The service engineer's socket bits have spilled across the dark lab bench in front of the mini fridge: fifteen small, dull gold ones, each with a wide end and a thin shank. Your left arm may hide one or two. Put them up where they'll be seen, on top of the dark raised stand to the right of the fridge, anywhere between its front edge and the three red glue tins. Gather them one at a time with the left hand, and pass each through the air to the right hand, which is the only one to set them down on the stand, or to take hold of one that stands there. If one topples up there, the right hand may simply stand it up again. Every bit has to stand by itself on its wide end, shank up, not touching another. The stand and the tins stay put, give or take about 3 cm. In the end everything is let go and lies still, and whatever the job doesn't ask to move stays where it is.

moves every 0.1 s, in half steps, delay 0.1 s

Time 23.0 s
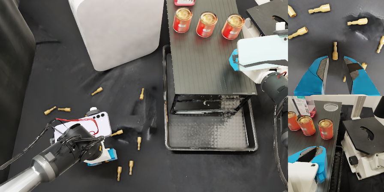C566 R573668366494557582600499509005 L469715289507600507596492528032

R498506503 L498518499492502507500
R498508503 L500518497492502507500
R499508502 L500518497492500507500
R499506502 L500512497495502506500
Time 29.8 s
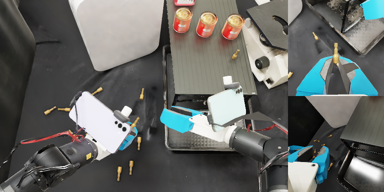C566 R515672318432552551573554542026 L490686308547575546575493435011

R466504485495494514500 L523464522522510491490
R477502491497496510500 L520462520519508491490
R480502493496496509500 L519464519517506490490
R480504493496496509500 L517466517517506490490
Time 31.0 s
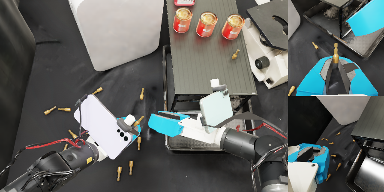C566 R507673315425548545565562544026 L493687311553568551568502427011

R494502495496500505500 L510468510506500492490
R495502496 L507478508504500495490
R497502498 L505484506
L505488504
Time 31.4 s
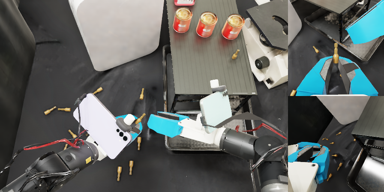C566 R506673314424547544564563543026 L494684312555565553568503427011

L502494501
hold
hold
hold
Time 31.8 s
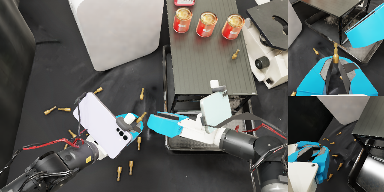C566 R506673314424547544564563543026 L495683312555564553568502427011

hold
R480510507
R462518514
R459522522
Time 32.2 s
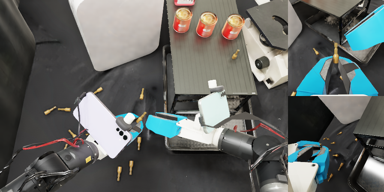C566 R504674314423547543563564544026 L495683312555564553568502427011

R467522528
R484514525501504498494
R497506518501504498494
R502502511
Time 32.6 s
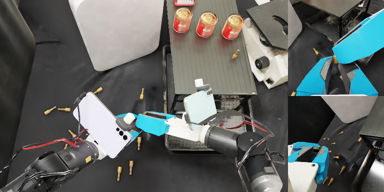C566 R498677316422547542563564544022 L494683312555564553568502427011

R506500509
R506500509
R506500509
R504500508503502500494
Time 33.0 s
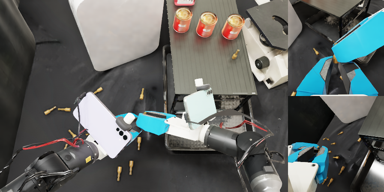C566 R498677316423547542563564544021 L494683312555564553568502427011

R504498505503502500494
hold
hold
hold
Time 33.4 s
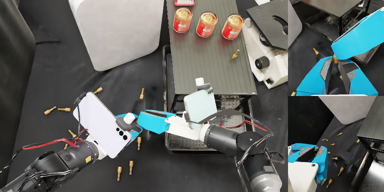C566 R498677317423547544564564544015 L494683312555564553568502427011

hold
R498500499500500500484
R498498499500500500484
R500500500500500500495
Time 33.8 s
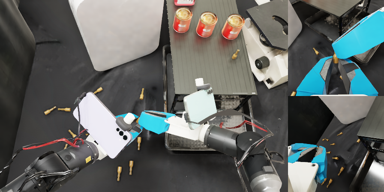C566 R498677317423547543563564544005 L494683312555564553568502427011

R502500501500500500495
R502498501500500500495
L500500500500500500516
L500500500500500500516
L500500500500500500512
hold
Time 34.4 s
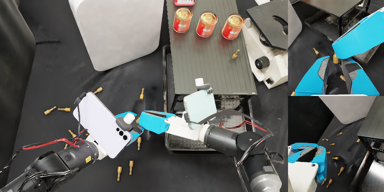C566 R498677317423547543563564544005 L494683312555564553568502427025

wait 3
R507490498 L490490490
R517482497 L480478480
R530474510505504494495 L475480479490490497500
R537466520511510486495 L474486481479480495500
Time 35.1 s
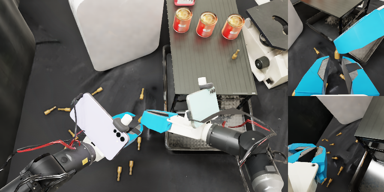C566 R500676318424547544564564542005 L493681311555564553568502427025

R548464533513514482495 L470498483472472491500
R556468542513516482495 L462504484469468492500
R563474549511516481495 L455512484469466492500
R566478552511516481495 L446516485468464493500
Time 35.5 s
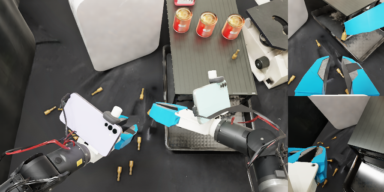C566 R507671322431551551572556542005 L488679308551569552578488439025

R568478550510516483495 L438522489468464493500
R568482550510514483495 L433526490470462493500
R568486553509514484495 L434532488470462493500
R568490553509512484495 L434536486469462492500
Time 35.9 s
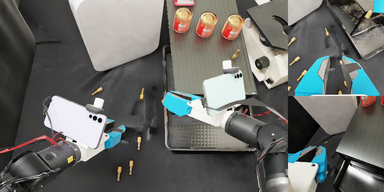C566 R518667329439554559579547539005 L479680307543575551588477459025

R568492553508512486495 L431542486470462493500
R568492553509512484495 L430544483470462493500
R568494553507510483495 L430548483472462494500
R568494553507510483495 L430552483472462494500
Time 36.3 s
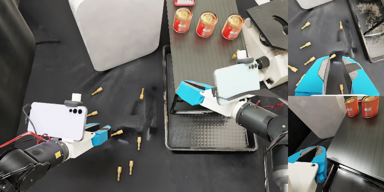C566 R528665337447555564585540536005 L468684307536580549593469483025

R571496555507512483495 L432554484473462493500
R571496555509512482495 L435554484473462493500
R570496557509512482495 L437554484475460494500
R572496558509512482495 L437554484475460494500
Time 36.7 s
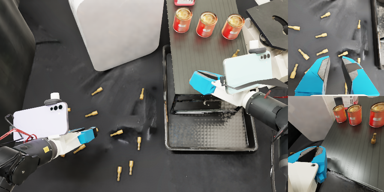C566 R538664345455557569589532532005 L457690306528584546593465508025

R572498558510512480495 L440556483475456494500
R572498558510514480495 L443558483475456494500
R573500559511514478495 L450560483474456495500
R567500557508514479495 L455558484475458497500
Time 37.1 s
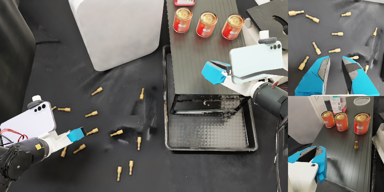C566 R548663353464558573593523527005 L448696306521587544587462533025

R552500544507512483495 L468548486480468497500
R544502538507512483495 L474542488483472500500
R537502535506510485495 L479538492484476501500
R533502537506510485495 L482534491487478500500
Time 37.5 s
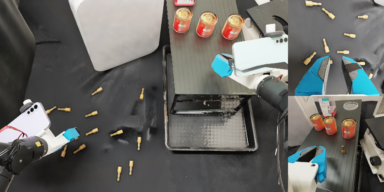C566 R556664359474559577597513522005 L444701305516590539578464551025

R528502533507508488495 L483532493489480502500
R523500527506508489495 L488528493490486500500
R519500524507508488495 L492526494492486501500
R515502524507508488495 L495526494492488501500
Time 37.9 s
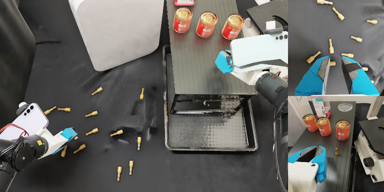C566 R560665362481559579598508518005 L442703305513592537572466561025

R515504524507508488495 L494526495492484501500
R513510522505508486495 L494526495492486501500
R511512518504508488495 L495524494492488501500
R510508513503506492495 L496522495493492502500
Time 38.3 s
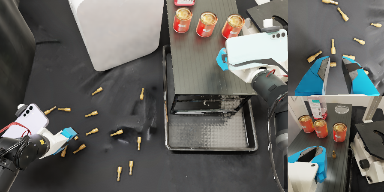C566 R561665365487557581599502515005 L441704305510593536567467567025

R508504509502504494495 L498518493495496504500
R505502506 L498516496
R505502506 L498516496
R502500507 L498516496
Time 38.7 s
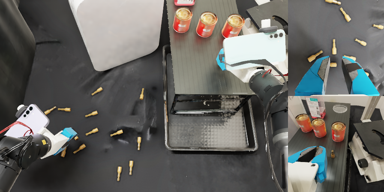C566 R562666366489558581599500513005 L441705305509593535565468569025

R504500505 L498512496
L498508496
L500504497
hold
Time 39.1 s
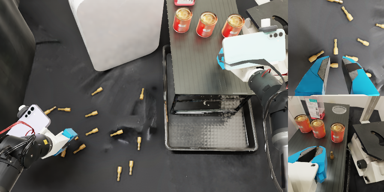C566 R562666366490557582599499513005 L441707304508594534565469569025

hold
hold
hold
R499506502 L503518510486500502500
R499512502 L504532518474500505500
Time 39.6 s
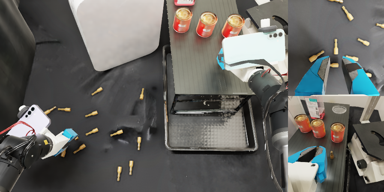C566 R562666366490557581599498513005 L441707304507594533565470570025

R499512502 L504524518476500505500
R499512502 L504526508474500505500
R499508502 L502524501475500504500
R499506502 L501524498475500504500
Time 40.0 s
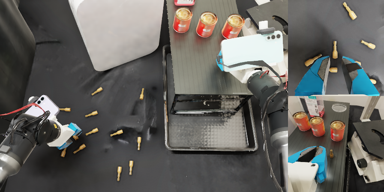C566 R562668366491558581599498513005 L441713308504598521566482573025

R499504502 L500520497478500503500
R499502502 L501516496480500503500
R499502502 L500514493483500503500
R499504502 L499512492483500503500
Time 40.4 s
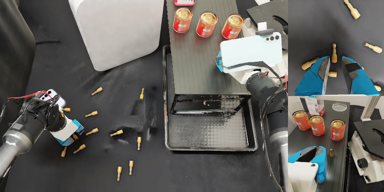C566 R562669366491558581599498513005 L442717309501599511567491574025

R499504502 L499512492483500503500
L500510490486500502500
L500504490490500500500
L500500490493500500500
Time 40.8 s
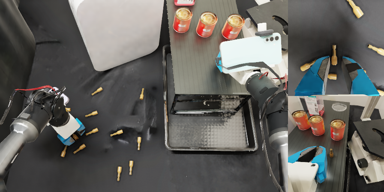C566 R562670367491557581599498513005 L442719309500600504567497574025

L500500490493500500500
L500500490
L500500490
L500500490
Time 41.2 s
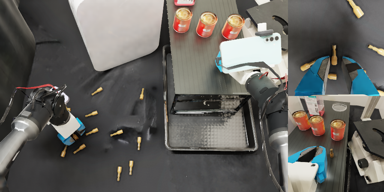C566 R562670367490557582599498513005 L442719309499600503567498574025

L499500492
L499500492
L499500492
L499500492
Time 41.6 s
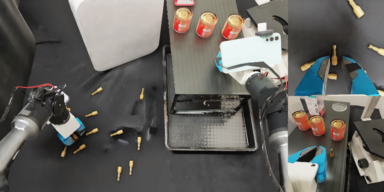C566 R562670367490557582599498513005 L442719309500600502567499574025

L499500494
hold
hold
hold
